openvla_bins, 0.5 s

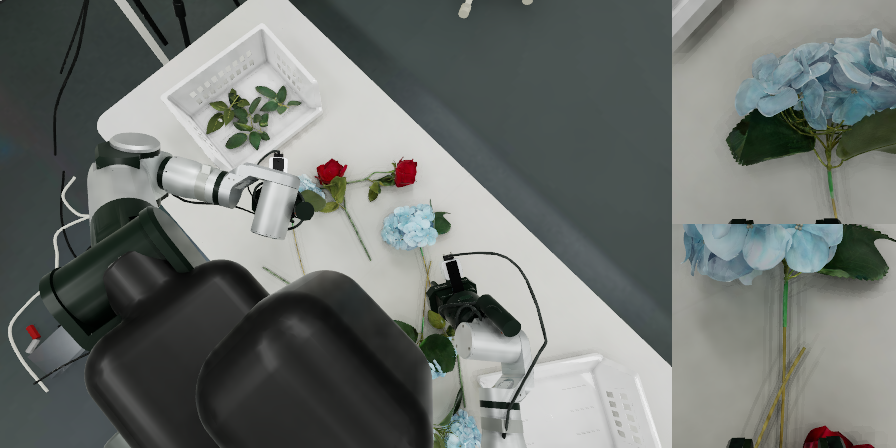R 264 152 921, -13 -31 94, 96 -26 4, 27. L -146 -49 920, -15 -6 99, 99 3 15, 24. Camera 1056, 0 -18 -98

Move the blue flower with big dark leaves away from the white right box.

128 128 128 128 128 128 77 136 150 123 121 136 116 71
